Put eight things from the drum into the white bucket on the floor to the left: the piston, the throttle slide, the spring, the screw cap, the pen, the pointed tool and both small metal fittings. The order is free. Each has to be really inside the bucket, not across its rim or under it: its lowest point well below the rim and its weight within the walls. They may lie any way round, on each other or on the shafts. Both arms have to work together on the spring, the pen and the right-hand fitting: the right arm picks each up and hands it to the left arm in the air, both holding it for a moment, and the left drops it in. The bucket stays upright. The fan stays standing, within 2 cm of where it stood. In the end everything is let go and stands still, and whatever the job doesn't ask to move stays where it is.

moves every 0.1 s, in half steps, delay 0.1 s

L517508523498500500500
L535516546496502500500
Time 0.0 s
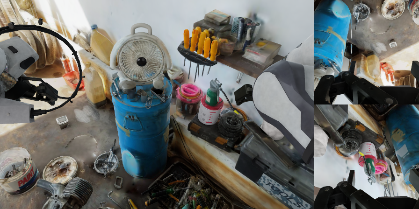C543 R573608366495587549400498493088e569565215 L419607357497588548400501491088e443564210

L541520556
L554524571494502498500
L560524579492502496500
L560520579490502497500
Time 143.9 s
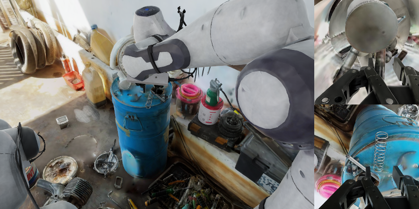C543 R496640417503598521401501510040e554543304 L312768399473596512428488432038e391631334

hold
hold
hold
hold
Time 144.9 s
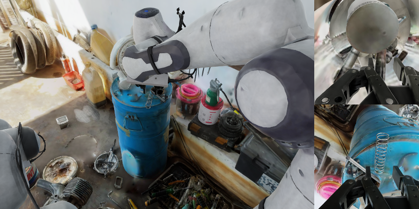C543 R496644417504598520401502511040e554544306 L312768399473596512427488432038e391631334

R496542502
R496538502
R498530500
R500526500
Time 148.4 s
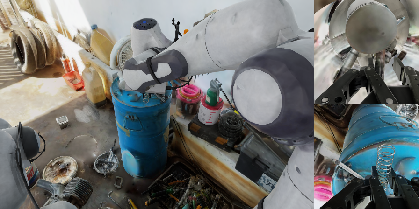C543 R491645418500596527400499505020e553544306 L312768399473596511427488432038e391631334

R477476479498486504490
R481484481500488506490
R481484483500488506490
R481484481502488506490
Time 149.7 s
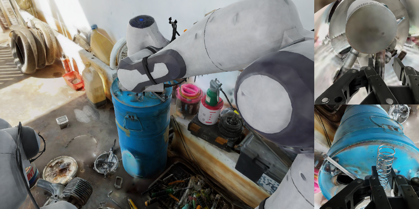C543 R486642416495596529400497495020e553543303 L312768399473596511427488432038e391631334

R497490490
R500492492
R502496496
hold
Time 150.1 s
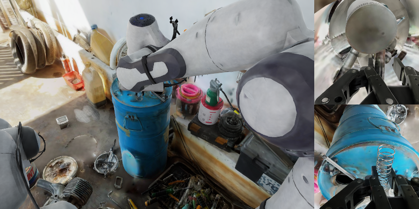C543 R486640414494596529400496494020e553542302 L312768399473596511427488432038e391631334

hold
hold
hold
hold
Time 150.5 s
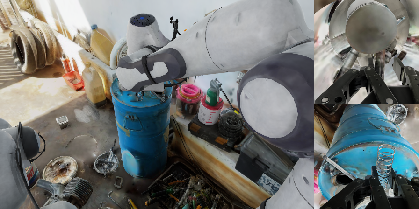C543 R486641414494596529400496494020e553542301 L312768399473596511427488432038e391631334

hold
hold
hold
hold
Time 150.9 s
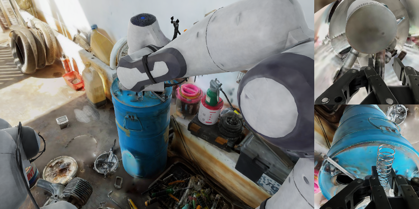C543 R486640414494596529400496494020e553542301 L312768399473596511427488432038e391630334

R482502495502488504490 L500472500
R461504490508478506490 L500442500
R453504489510474507490 L500422500
R453506487512472507490 L504404496
R455504486515472509490 L510398491
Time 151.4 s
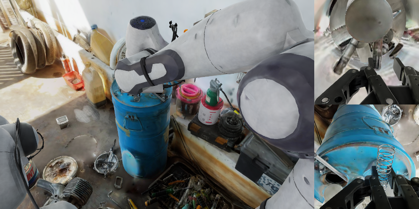C543 R480641413487594531402493482020e553542301 L310760400472595512428488431038e391624335

R459502486515470509490 L513394487
R473500489510480505490 L517422485
R475500489510480505490 L519424483496504498500
R473498489512478507490 L519422481496506498500
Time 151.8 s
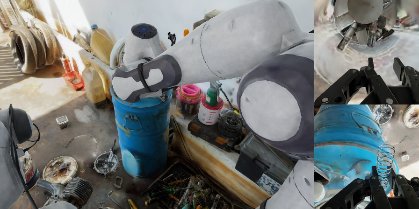C543 R474642412479592534405490469020e552542301 L310746401472595513429489431038e392611335

R467498490514472507490 L519412483496506498500
R477498491510480505490 L515428483496506498500
R477498489510480505490 L525424483496508494500
R473496491512478507490 L535422482497512490500
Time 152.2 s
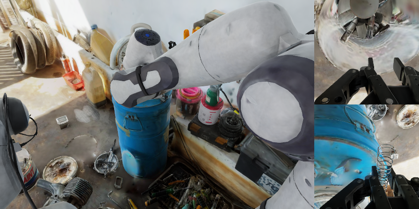C543 R470642410471589536410488457020e552542301 L311736401473595513428489431038e393600334

R469498490514472507490 L543414484499514486500
R477500491510480505490 L539430486501512488500
R475500491510480505490 L543428484503514484500
R472500494512478507490 L549426483503518480500
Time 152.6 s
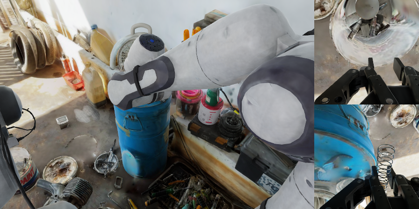C543 R466642409464586537417488446020e552542300 L316725400478597514425493434038e393590330

R465500492515472509490 L557420483505522476500
R472502496510480505490 L543434486505518482500
R470504496510478505490 L547430485507518480500
R464504498510476507490 L555430487507520478500
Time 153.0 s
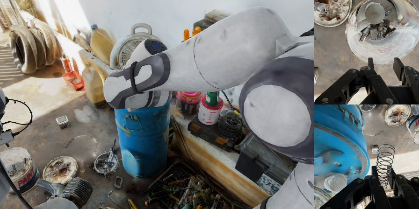C543 R463642407457582537424489436020e552542300 L322715399489598517420501440038e392580322

R458506498513472509490 L565426488509522473500
R454508499513468511490 L570418490510524469500
R450510501513468513490 L572414490512524469500
R450508503511470513490 L568420490512522469500
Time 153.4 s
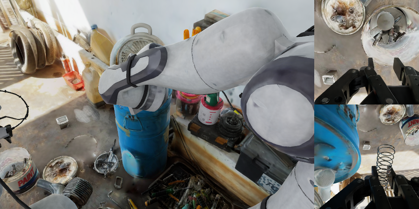C543 R459642404449578535436492424020e552542302 L331705398504598520415514449038e391572315

R446504505513468515490 L570422492514522469500
R440500507513466515490 L572424494514524467500
R439494511511470517490 L566432498514522471500
R435492512509468520490 L566430498514522471500
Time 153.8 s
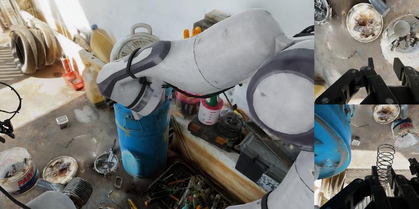C543 R455644402441574532450497414020e555544307 L341695396521595521413528459038e391566308

R433490512511468521490 L568428500516522469500
R437488512509470520490 L564434502516520471500
R435488512509470522490 L564430504516520469500
R432488510509468522490 L566428506518522469505
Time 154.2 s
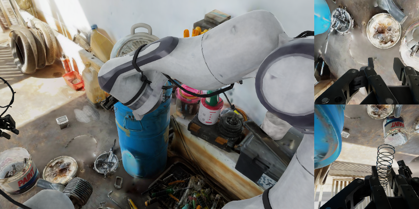C543 R450645401433570526465501406020e560547315 L351686395536591521415542469038e391563303

R436488510509470522490 L561430509518520471505
R434488508509468522490 L561426513518520471505
R434488508511466519490 L563422515520520469500
R436488506509468520490 L559426517520518469500
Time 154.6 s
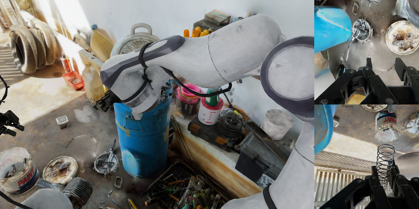C543 R443645399426565519480506402020e565552323 L361678393551584519419555479043e392560300

R432490502509468520490 L561424517520518469500
R430492498509466520490 L563422517520518469500
R428492498509466520490 L563420519520518469500
R426494498505470518490 L565416520520518471500
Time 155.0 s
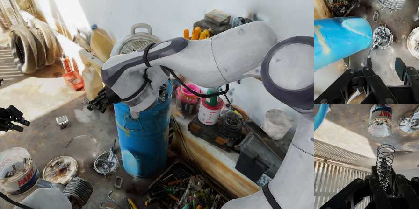C543 R436645398420560511496513401020e567558331 L373668392566573515427568490043e393559299

R424496496503476516490 L567414520522518471500
R424498496501482512490 L569414518522516471500
R438502499501486510490 L547432519521510479500
R454504505498490506490 L545432518519508481500
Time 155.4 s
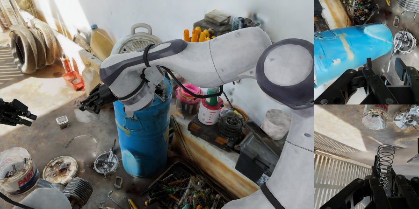C543 R430644396418556506503515401020e567562335 L383660392575565512435576498043e394558298

R468504508496494506490 L551430517519510479500
R479504511496496504490 L565420516519510477500
R480504509496496504490 L547434517519508483500
R480504509496496504490 L549434517517502489500
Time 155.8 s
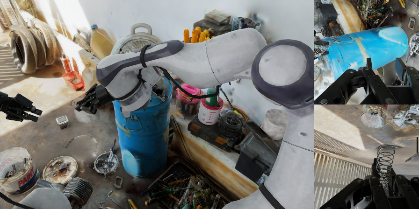C543 R428644396417556506504515401020e566563336 L391653392581558508441581503043e395557298

R480504509496496504490 L555430513516500491500
R480504509496496504490 L569424510514498493500
R480506509496496504490 L554436507514498495500
R480506507496496504490 L552438507512496497500
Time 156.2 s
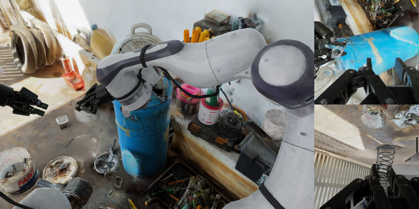C543 R428644396417556505505516401020e566563336 L400645393583556508444583506043e400553297

R484504505494498504490 L550442507512496497500
R488502503 L548444507512494497500
R490500503 L545448510512494497500
R492500500 L535456510510494497500
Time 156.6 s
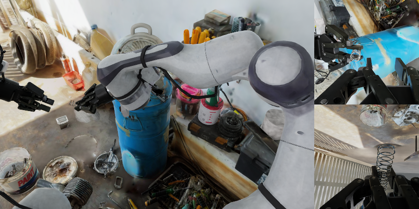C543 R427645397416555504505514401020e566565338 L407639392582556508443582506043e407549295

R492500500 L529460510510494495500
R492500500 L523462513510494495500
R492500500 L521464515510494495500
R492500500 L519464517510494495500
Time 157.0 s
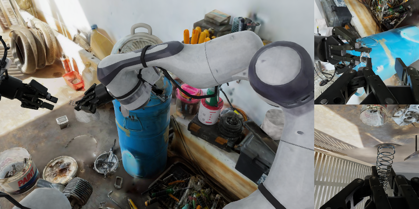C543 R427645397416555504505514401020e566565338 L410637391582556508443582507043e410547293

R492502500 L519464517510494495500
R494502500 L519464517510494495500
R496502500 L519466517510494495500
L515468517508494496500
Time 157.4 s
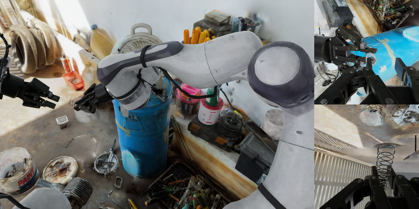C543 R426645397416554503506514401020e566566338 L412635391582556508443582507043e412546293

L511472517508494496500
L507474518508494496500
L507476518508494496500
L505476518510494495500
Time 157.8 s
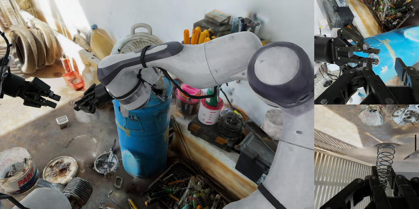C543 R426645397416554503505514401020e566566338 L413635391582556508443582507043e413545293

L505476520510494495500
L505476520510494495500
L505476520510494495500
L505476520510494495500
L505476520510494495500
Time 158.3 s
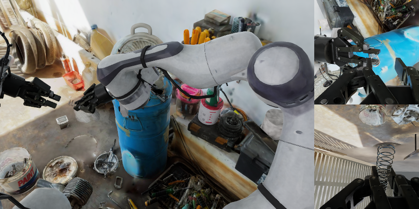C543 R426645397416554503505513401020e566566338 L414634391583555509444583507043e413545292

L503480514508496498500
L500488508506498500500
L498494504
hold
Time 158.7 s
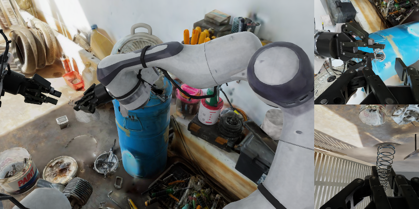C543 R426645397416554503505513401020e566566338 L414632393583555511444583507043e414545292

hold
hold
hold
L514512505
L528522506
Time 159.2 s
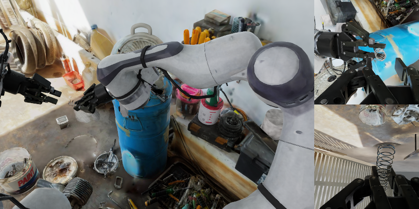C543 R426645397416554503505513401020e566566338 L414632393583554511445583508043e415545292

L528522506
L533524508
L531522508
L529520508
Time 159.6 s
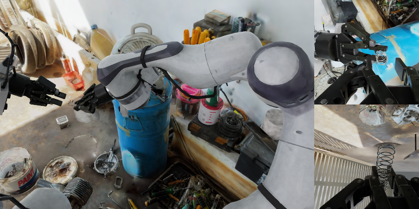C543 R426645397416554503505513401020e566566338 L419635394584553512446584508043e415545292

L522516507
L520514507
L518514507
L518514507
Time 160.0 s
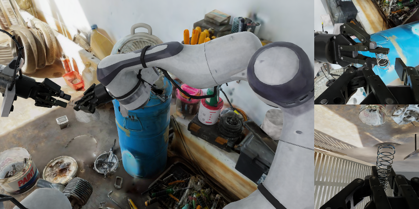C543 R426645397416554503505513401020e566566338 L422637394584553512446584508043e416545293

L516512507
L516512507
L516512507
L512508507
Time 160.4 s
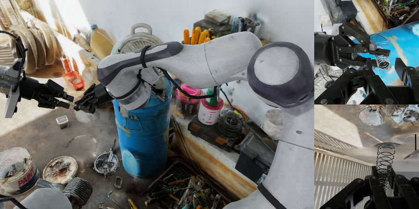C543 R426645397416554503505513401020e566566338 L424638394584553512446584508043e416545293

L508506506
L504504506500500504460
L504502506500500504460
L504502506500500504460
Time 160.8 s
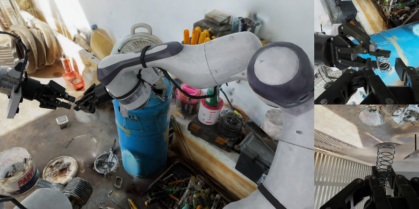C543 R426645397416554503505513401020e566566338 L425639394584553512446584508029e416544293

L504502506500500504472
L506500504500500502481
L506500504500500502481
L506500502500500502481
